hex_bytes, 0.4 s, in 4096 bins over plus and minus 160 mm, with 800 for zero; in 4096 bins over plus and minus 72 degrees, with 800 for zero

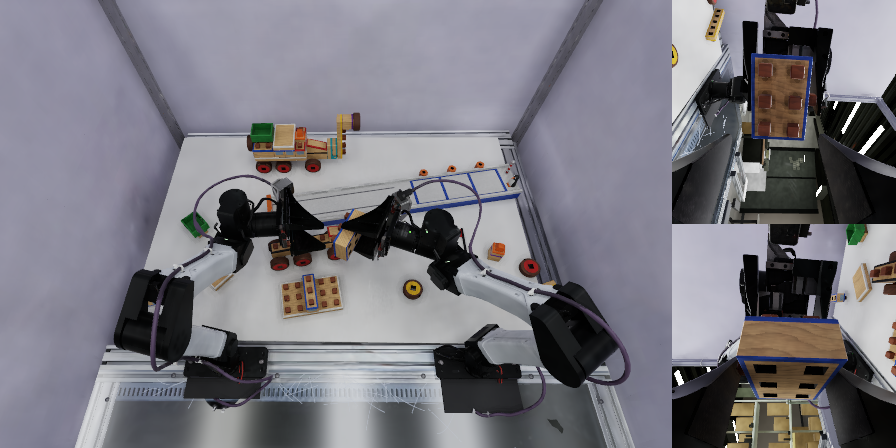R 15 707 398, -92 2 38, 3 100 0, 75. L -53 716 402, 100 1 7, 1 -100 7, 82. Camera 960, -2 86 51, 100 2 0

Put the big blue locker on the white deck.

8098048047FD8067FA98C7F78068018018057F704A
